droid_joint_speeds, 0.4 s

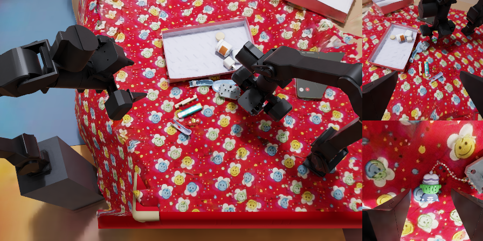R joints -8 89 49 -47 0 -89, 187 -240 30, 3 3 -100, 75 66 5, 54. L joints 2 70 74 -45 1 0, 131 87 285, 27 -70 -66, -93 -38 2, 86. Camera -217 -28 934, 35 2 -94, 0 -100 -2

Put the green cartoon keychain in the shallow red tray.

[0.00, 0.03, -0.05, 0.09, 0.00, 0.00, 0.36, 0.00, 0.00, 0.00, 0.00, 0.00, 0.00, 0.00]
